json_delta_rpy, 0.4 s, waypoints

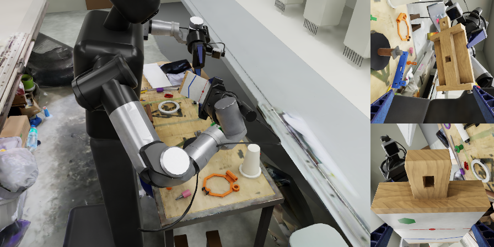R 308 27 253, -3 96 -27, -40 -26 -88, 92. L 318 207 246, 0 -97 -23, 1 -23 97, 100. Camera 113 -981 905, 9 78 -62, 99 -12 0

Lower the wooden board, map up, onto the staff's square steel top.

{"right": {"position": {"x": -10.1, "y": -21.0, "z": -40.2}, "rotation": {"roll": -18.9, "pitch": 15.7, "yaw": -15.4}, "grip": 0.49}, "left": {"position": {"x": 9.8, "y": 58.7, "z": -34.6}, "rotation": {"roll": 8.4, "pitch": -1.2, "yaw": 9.6}}}
